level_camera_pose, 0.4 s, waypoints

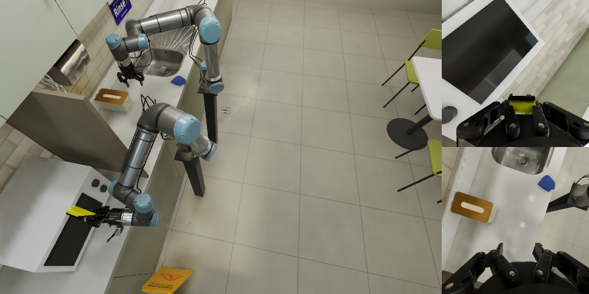R -534 984 986, 1 100 0, 99 -1 12, 79. L -616 989 199, -98 -19 1, 13 -72 -69, 38. Camera 1293, 0 87 49, 100 0 0
R366746497501600500599499512079 L346747300402481501513428431038

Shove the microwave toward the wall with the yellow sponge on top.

L337743289400498499502467406000
